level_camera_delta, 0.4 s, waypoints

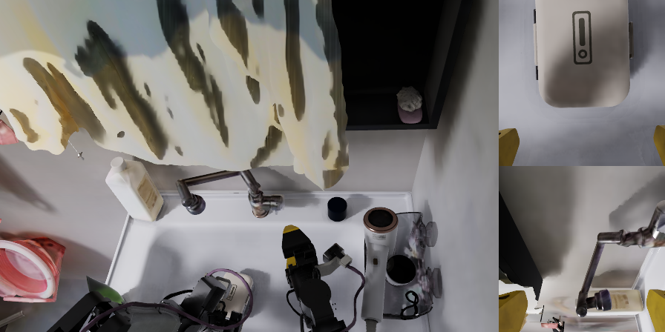R -42 847 438, -24 0 97, -1 100 0, 82. L -255 1083 359, 14 92 37, 94 0 -35, 94. Camera 1035, -13 79 61, 99 16 0

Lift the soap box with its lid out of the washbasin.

R472507484499484498501 L500501499500500500501
